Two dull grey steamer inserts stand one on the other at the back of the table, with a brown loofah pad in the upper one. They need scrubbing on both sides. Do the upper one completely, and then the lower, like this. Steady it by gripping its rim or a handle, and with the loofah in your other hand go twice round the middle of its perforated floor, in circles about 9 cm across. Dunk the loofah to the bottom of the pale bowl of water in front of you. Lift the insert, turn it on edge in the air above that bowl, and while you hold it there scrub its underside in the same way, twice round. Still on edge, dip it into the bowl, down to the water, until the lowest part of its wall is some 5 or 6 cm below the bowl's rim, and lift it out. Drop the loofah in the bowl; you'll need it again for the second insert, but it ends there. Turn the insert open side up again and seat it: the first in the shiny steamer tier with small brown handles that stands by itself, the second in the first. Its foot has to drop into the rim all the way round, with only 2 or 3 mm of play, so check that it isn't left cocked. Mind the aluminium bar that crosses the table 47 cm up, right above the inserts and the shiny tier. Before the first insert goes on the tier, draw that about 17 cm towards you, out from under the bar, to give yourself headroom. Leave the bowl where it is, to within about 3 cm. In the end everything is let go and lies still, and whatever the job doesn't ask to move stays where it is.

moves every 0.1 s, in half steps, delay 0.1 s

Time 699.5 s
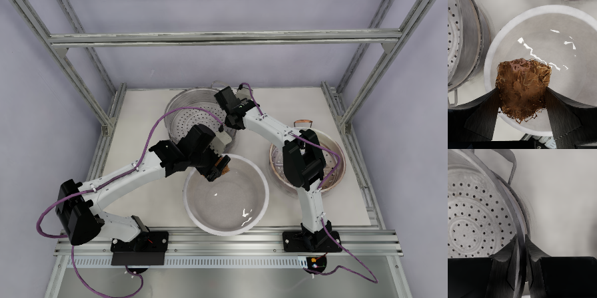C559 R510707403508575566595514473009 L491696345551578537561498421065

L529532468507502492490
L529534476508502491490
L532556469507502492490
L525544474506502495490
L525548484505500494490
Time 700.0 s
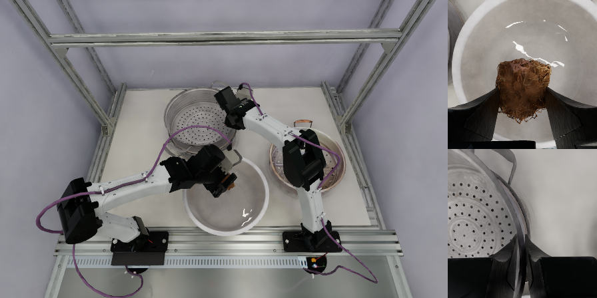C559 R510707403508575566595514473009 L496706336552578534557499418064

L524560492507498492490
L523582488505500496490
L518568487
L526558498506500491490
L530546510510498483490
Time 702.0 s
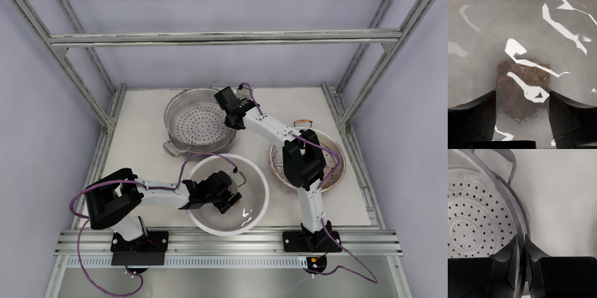C559 R510707403508575566595514473009 L501734333554576536555500417064

L495508496
L495508496
L495508496
L495506496
L495506496
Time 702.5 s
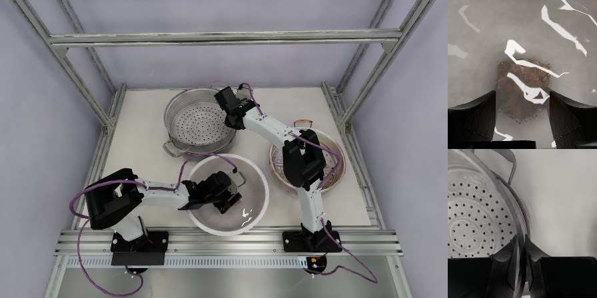C559 R510707403508575566595514473009 L501734333555575536555500417064

L495506496
L495506496
L495504496
L493504498
L493504498
L493504498
L495504496
L495504496
L495504496
L493504498
L493504498
L493504498
L495504496
L495504496
L496504498
L494504499
R500496500 L494480499
R498494501 L495454496
R498482501 L494424495
R498472501 L499398498
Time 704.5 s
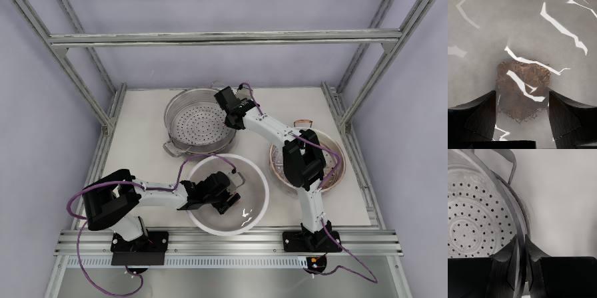C559 R510707403508575566595514473009 L499734331553577535555500417064

R498466501 L520386510503498490490
R500440500 L527368512504496482490
R500416500504500502492 L519366508503496480490
R502384499507492500492 L495354494497494480490
R501356502513486498492 L481338484492492476490
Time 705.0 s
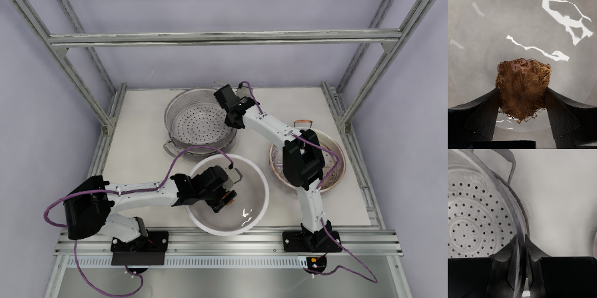C559 R511705401509577563596511473009 L494721329549581533556500417064

R499338508524476495492 L462338476485488474490
R491354514527480502492 L474376485489488478490
R489350516532474503492 L460392477484488479490
R491340512537468502492 L456408471481488482490
R490342510536472505492 L470420483486490481490
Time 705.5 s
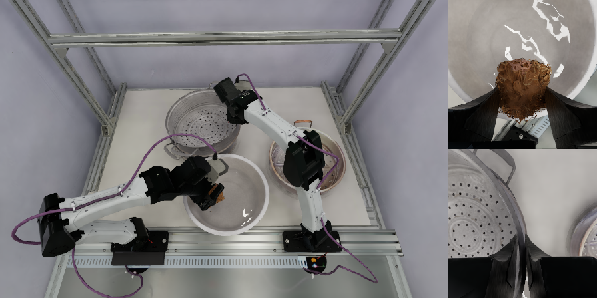C559 R513697400510577563599500484009 L485702323552581528561488422064

R489352508534478509492 L495426494496494478490
R488352507537474510492 L493424490495494476490
R487344502540466507492 L480424487489490476490
R485350504538470511492 L487422492494490475490
R486342498540464510492 L483414490493488470490
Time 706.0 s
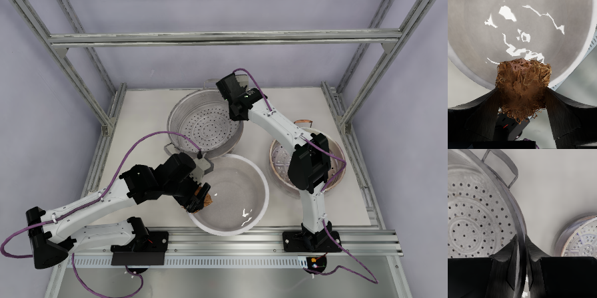C559 R515689400506573568600491501009 L475697318551583523566479428064

R484340495541458512492 L486424488491490472490
R480354497539466516492 L493436498492490476490
R481342494541462514492 L492436496492490476490
R480356503539472518492 L506440501498496477490
R480352497540466517492 L502440503496494475490
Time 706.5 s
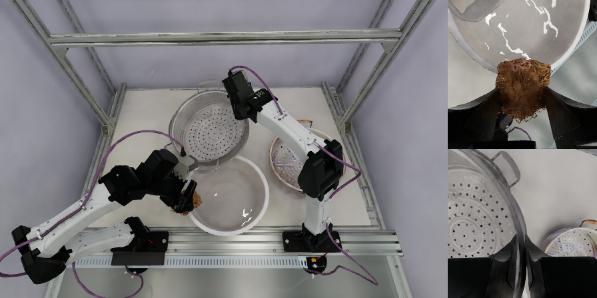C559 R517681397497569572596482521009 L468693315553582519571468437064

R484346489544460515492 L498438504495492474490
R484352492542468519492 L503440508499494476490
R486346485544462515492 L503440508499494476490
R487346482545460514492 L503444508498496474490
R488346477548454511492 L500444513497492472490
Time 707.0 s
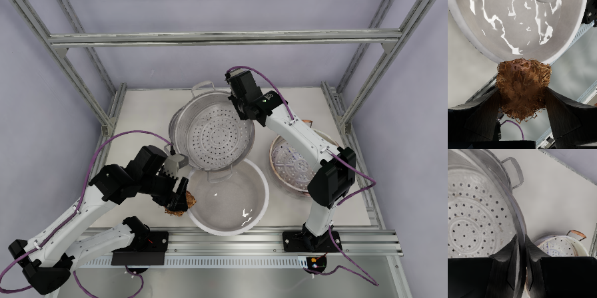C559 R518674394487565575589474538009 L464691313555582515575459447064

R484356482542462516492 L505446514504496475490
R484350479545460516492 L508444511505500476490
R482346479549458516492 L507444512505502476490
R484348469551452512492 L502444519502496476490
R485358474545462514492 L507448520506498478490
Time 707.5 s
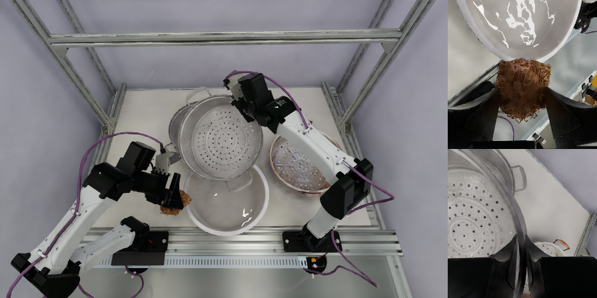C559 R519667389473560575576465555009 L460689313559580512577450460064

R485352474548460514492 L508450517506500478490
R484352472548458514492 L508450517506500478490
R486356461551452512492 L502450523505496476490
R488352454554450509492 L504450525503496478490
R487350450557448510492 L504452525503496478490
